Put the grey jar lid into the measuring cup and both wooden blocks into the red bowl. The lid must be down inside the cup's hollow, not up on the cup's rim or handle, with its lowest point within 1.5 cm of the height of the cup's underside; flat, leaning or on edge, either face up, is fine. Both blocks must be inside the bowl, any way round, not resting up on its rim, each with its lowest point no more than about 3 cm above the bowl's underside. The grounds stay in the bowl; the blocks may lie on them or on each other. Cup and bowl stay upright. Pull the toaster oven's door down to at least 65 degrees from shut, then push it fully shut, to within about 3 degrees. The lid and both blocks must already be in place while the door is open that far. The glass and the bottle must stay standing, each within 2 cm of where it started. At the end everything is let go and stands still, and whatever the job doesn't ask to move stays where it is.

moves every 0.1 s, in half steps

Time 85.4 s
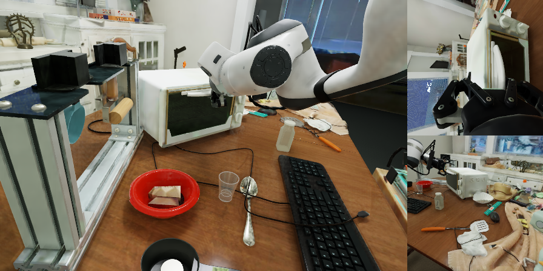C526 R515544428476533591520594472076e600477296

R483506462505494496506
R490500446504494498506
R500494430504496498510
R511490423502498497505
R520492426
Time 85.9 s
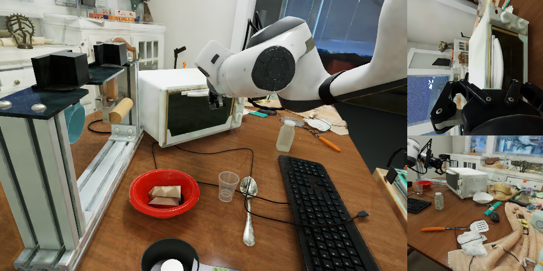C526 R512541421474530592521595475088e603477292

R527496435
R527502451
R526504460
R523506465
R521506464
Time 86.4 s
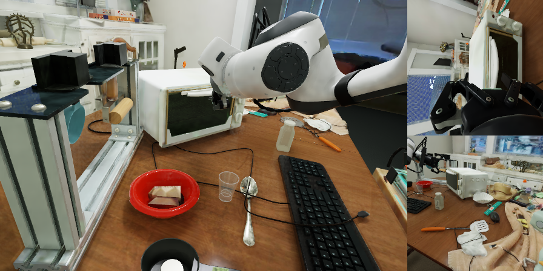C526 R514539415474530592520595475088e608473288

R520506463
R518504462
R518504462
R517506468
R516508472
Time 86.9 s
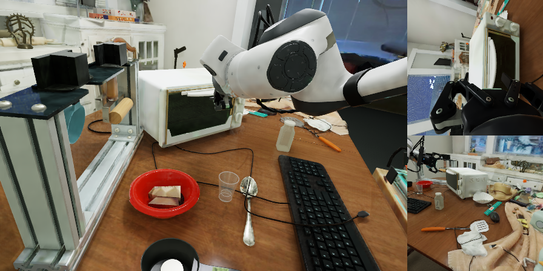C526 R515538411474530592520595475088e610472287

R515508479
R513510482
R513508482
R513510482
R510508483
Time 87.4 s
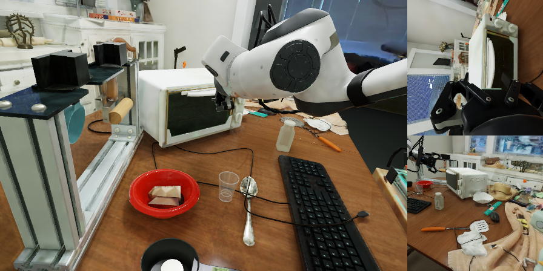C526 R516539410474531592521594474088e611471286

R507506488
R504506493
R501504498
R499504502
R498504503
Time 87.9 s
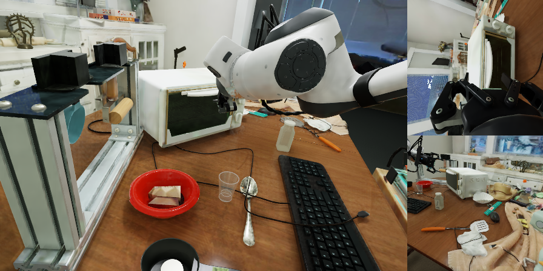C526 R517539409474532591522594473088e613469286

R496502502
R496502502
R496502502
R496502502
R496502502
R496500502
R496500502
R496500502
R496500500
R496500500
R496498500
hold
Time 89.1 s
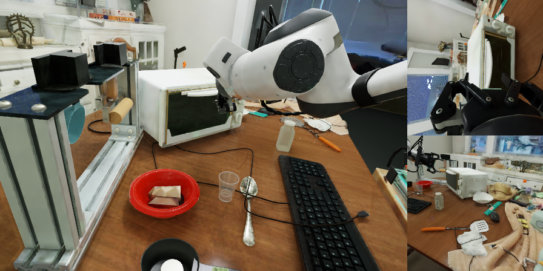C526 R517540409474532591522594473088e612470286

hold
hold
hold
hold
hold
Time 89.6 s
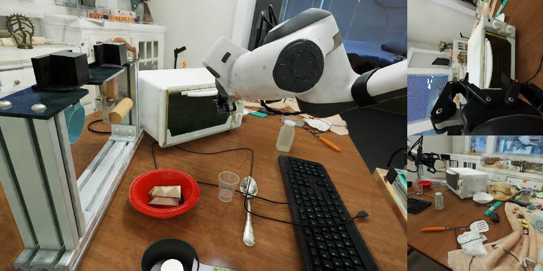C526 R517539409474532591522594473088e612470286

hold
hold
hold
hold
hold
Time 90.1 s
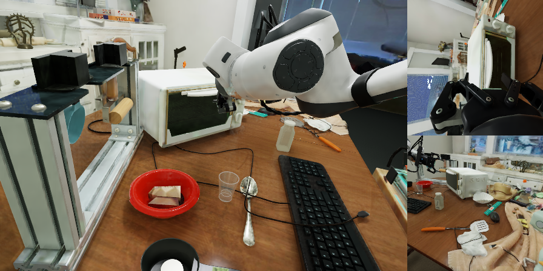C526 R517539409474532591522594473088e612470286

hold
hold
hold
hold
hold
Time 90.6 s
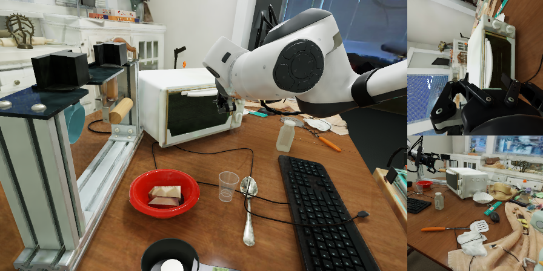C526 R517539409474532591522594473088e612470286

done
